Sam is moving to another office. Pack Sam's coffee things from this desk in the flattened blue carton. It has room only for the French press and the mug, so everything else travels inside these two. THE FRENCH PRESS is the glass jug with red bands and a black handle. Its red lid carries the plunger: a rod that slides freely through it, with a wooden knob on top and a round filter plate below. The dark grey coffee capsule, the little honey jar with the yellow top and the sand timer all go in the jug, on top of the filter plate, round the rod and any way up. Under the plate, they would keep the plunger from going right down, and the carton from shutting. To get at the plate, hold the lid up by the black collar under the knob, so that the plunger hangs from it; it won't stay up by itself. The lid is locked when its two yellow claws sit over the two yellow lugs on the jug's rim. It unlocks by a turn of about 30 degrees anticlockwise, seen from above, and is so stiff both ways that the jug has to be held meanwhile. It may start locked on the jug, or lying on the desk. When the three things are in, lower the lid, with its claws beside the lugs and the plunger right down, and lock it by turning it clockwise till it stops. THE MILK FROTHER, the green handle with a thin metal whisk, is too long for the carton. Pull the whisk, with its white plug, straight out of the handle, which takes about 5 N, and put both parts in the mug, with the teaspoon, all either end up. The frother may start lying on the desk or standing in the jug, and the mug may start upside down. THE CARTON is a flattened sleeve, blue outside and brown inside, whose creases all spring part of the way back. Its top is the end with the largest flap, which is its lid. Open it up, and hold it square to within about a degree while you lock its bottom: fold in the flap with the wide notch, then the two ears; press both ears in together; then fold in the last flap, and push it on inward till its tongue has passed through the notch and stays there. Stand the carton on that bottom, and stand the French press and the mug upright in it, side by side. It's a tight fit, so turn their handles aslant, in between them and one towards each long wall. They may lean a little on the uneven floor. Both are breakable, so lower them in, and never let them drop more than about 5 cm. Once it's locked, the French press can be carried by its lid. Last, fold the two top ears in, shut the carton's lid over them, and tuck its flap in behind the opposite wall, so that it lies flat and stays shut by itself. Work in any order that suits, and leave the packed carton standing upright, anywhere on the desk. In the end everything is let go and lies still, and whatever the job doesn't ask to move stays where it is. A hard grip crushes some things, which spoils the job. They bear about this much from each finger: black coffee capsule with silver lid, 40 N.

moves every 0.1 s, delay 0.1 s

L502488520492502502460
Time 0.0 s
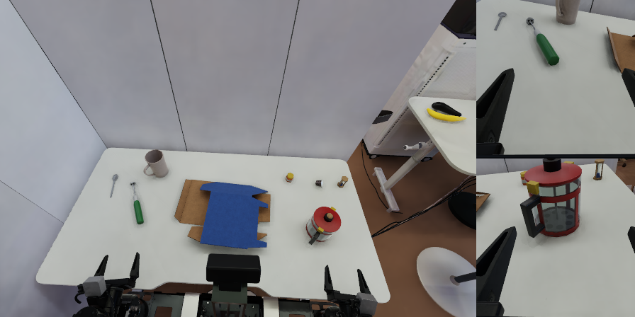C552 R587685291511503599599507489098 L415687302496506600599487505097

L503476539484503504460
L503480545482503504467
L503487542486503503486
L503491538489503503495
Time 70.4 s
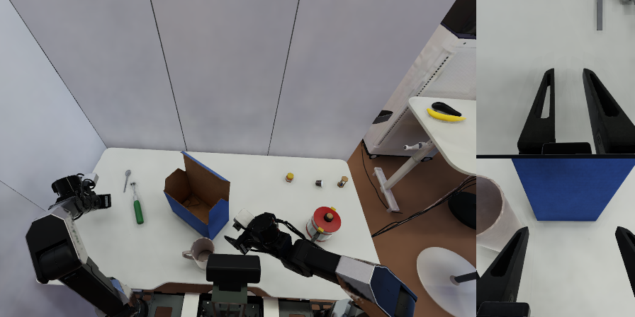C552 R501678320436557551562500579076 L377701359495580559600500509027

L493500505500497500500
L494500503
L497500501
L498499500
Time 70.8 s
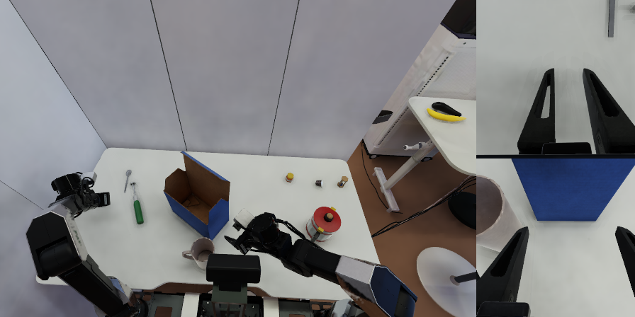C552 R501678320436557551562500579076 L375701360493580559599500512027

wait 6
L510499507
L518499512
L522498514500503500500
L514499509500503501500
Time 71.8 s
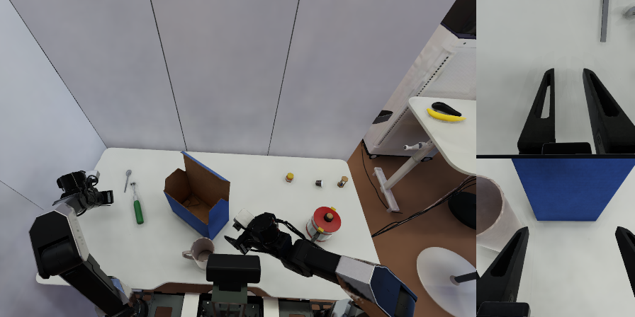C552 R501678320436557551562500579076 L378701363492581559599500514027

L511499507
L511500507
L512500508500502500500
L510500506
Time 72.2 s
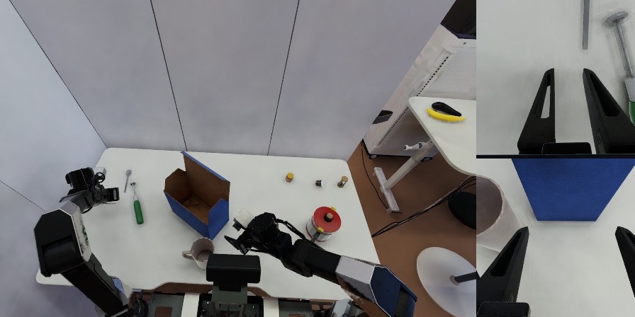C552 R501678320436557551562500579076 L382701365492581559599501512027

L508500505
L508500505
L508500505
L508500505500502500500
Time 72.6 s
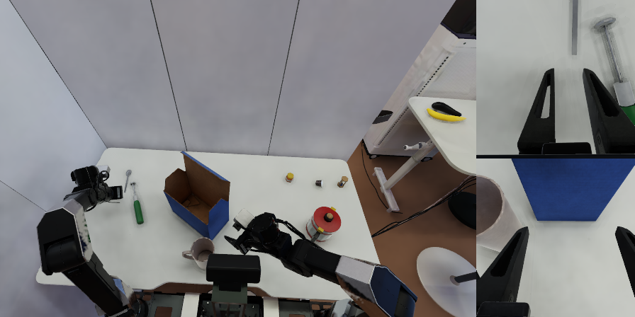C552 R501678320436557551562500579076 L385700367492580559599501512027

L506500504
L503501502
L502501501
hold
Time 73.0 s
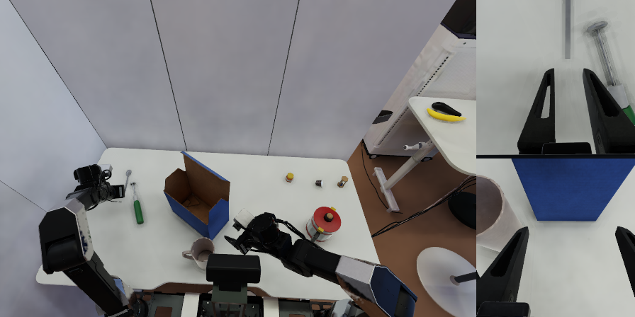C552 R501678320436557551562500579076 L387700368493580559599501510027

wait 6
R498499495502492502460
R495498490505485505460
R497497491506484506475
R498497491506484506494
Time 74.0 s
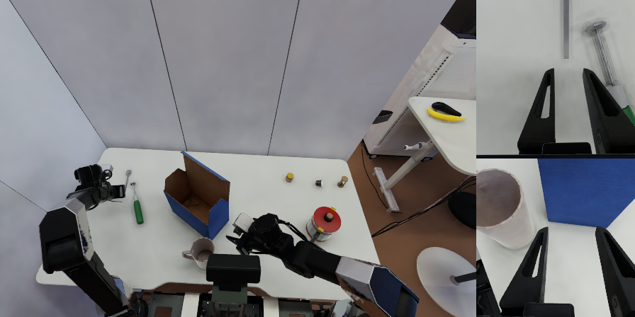C552 R499678317426553542549499587040 L387700368493580559599501510027

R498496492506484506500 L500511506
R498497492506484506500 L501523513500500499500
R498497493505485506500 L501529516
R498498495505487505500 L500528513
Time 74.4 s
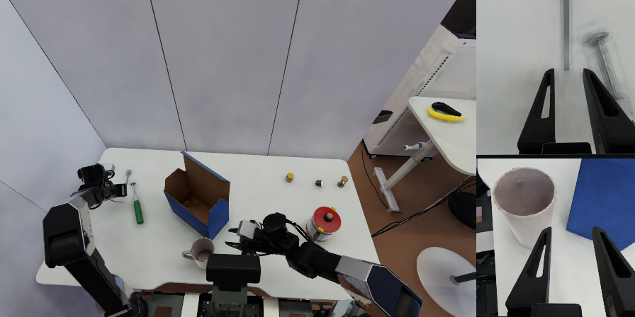C552 R497677312414543526526494596037 L387704372493580560599501510027

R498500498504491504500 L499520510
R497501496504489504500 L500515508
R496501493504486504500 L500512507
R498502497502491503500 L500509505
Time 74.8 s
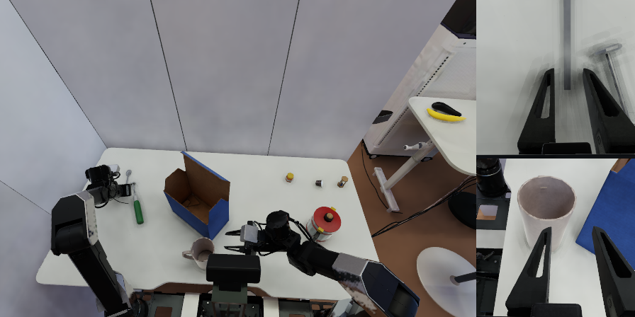C552 R496675308407536511508489599037 L387712376494580560600500510027

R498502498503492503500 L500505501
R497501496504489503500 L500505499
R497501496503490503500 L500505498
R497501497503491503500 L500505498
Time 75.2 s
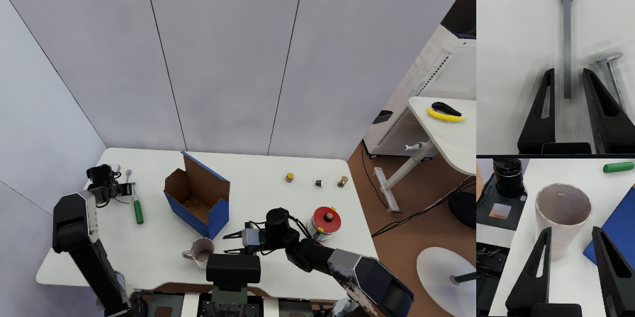C552 R495675305405531499493484598037 L386712378494579561600500510027

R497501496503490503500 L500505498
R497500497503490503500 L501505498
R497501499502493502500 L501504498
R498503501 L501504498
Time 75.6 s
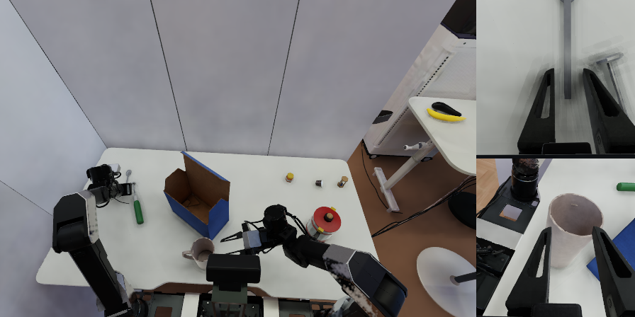C552 R493674303405527486480479596037 L386712378494579561599500510027

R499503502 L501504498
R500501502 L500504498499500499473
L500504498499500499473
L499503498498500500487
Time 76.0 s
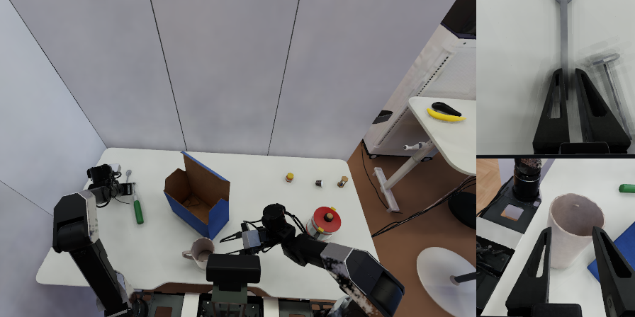C552 R493675303405527485479479595037 L387712378495579561600500509009

L499503497498500500495
L499503497499500500495
L499503497499500500495
L499503498
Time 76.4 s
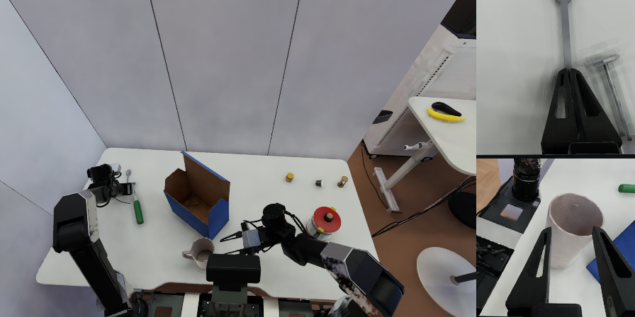C552 R493675303405527485479479595037 L387712378495579561600500509005

L499503498
L499503497
L499503497
L499503498
L499503498
L499503497
L499503497
L499503498
L499503498
L499503497
L499503497
L499503498
L504484487497497496495
L508465478495495493495
L515455470495492489495
L519449472498490488496
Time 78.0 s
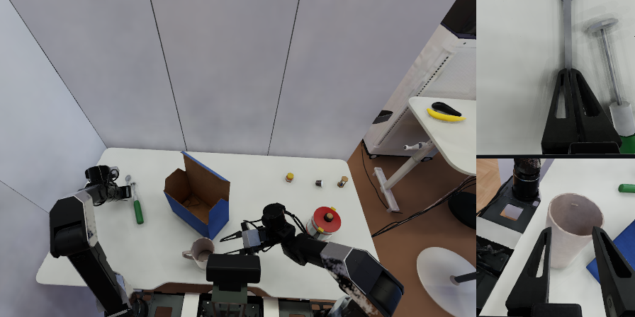C552 R493675303405527485479479595037 L389710369498586550598493516005

L522454476500492489496
L523463482500494491496
L522470487500495492496
L524473488500495492496
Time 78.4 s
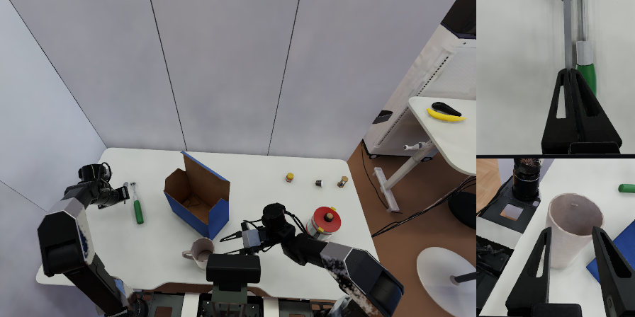C552 R493675303405527485479479595037 L397699357505591541593481532005

L527473486500495492496
L527474487500496492496
L528475488500495492496
L530476488500494492496
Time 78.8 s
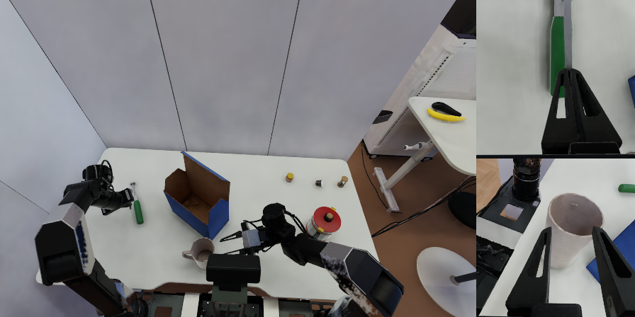C552 R493675303405527485479479595037 L406694348513594532586473543005

L531476488500496492496
L531476488500496492496
L531476488499495492496
L532476487499495491496
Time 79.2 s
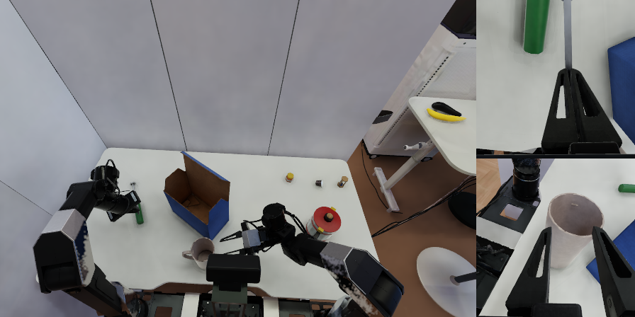C552 R493675303405527485479479595037 L416691341519595525579470553005

L532475487500495491496
L532474486500495491496
L532474486500496491496
L521479493502499495496
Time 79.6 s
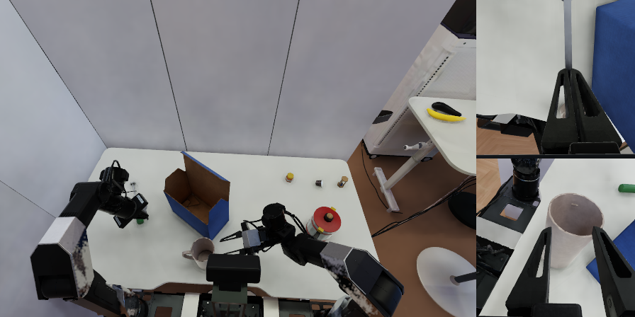C552 R493675303405527485479479595037 L429684332529594517568468566005

L521479493502498494496
L527476490500495492496
L531472485500495491496
L522477492503498493496
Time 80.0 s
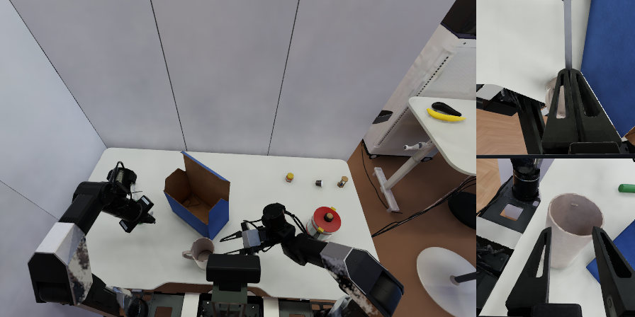C552 R493675303405527485479479595037 L437680326535593511560469574005

L521477491502498493496
L526475488499495491496
L531472485499496490496
L522477491502499493496
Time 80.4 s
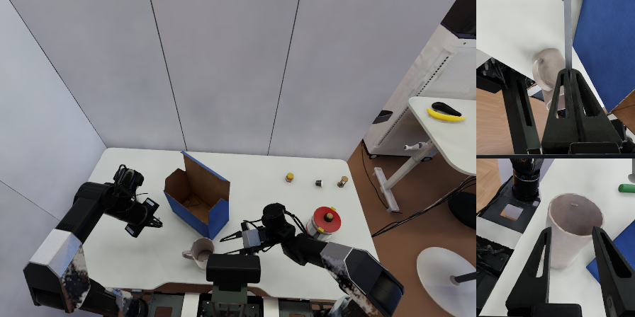C552 R493675303405527485479479595037 L445674320541591507551471581005

L528472486500497491496
L538466479495492487496
L540465479496495486496
L535469482497497487496
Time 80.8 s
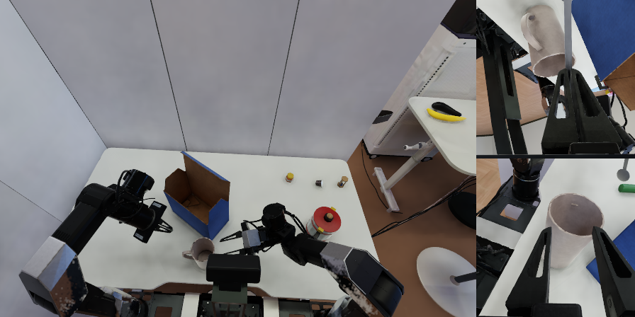C552 R493675303405527485479479595037 L456666313550587502539476589005

L530473485497497489496
L531475485496497488496
L534476485495497487496
L529479489497498488496
